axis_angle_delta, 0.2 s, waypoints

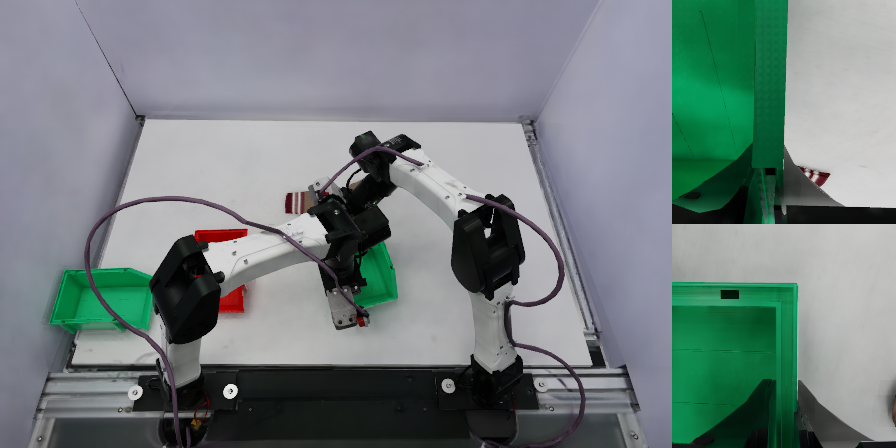R 321 -23 105, -22 59 -78, 96 26 -7, 8. L 225 1 107, 4 -5 -100, -25 97 -6, 3. Camera -177 12 946, 52 -1 -85, -1 -100 1

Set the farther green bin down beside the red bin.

right position: 0.0 0.1 0.1; rotation: 0.55 0.83 -0.11 0.8; gripper: 0.0
left position: -0.1 0.0 -0.2; rotation: -0.33 0.94 0.13 0.7; gripper: 4.2
